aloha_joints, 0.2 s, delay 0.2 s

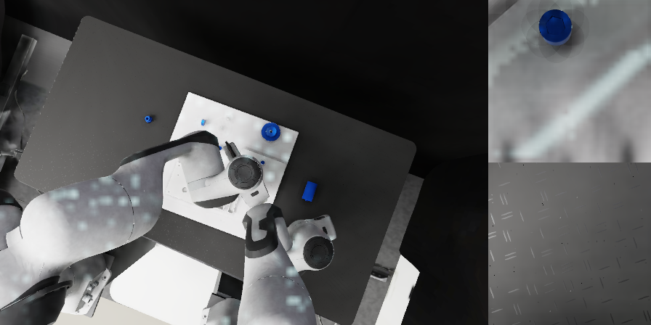R joints 12 20 -15 -157 48 173 -45, 347 -337 21, -1 0 -100, 64 -77 0, 11. L joints -23 36 -16 -117 19 150 33, 449 -128 41, -1 0 -100, -65 -76 0, 38. Camera 448 -132 910, 4 2 -100, 35 -94 0
[-0.407, 0.628, -0.284, -2.036, 0.330, 2.612, 0.574, 0.49, 0.209, 0.343, -0.262, -2.733, 0.842, 3.023, -0.780, 0.14]

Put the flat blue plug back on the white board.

[-0.389, 0.559, -0.302, -2.086, 0.311, 2.603, 0.577, 0.48, 0.469, 0.188, -0.581, -2.817, 0.538, 2.944, -0.537, 0.00]
